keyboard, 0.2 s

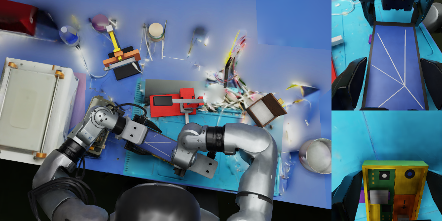R 59 856 -21, 9 99 -6, -43 -2 -90, 68. L -31 817 23, 78 50 -37, -42 -2 -91, 63. Camera 873, 1 99 14, 100 -1 0

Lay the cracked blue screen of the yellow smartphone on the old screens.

R> x16 L> a9 r4 w5 q1 x16
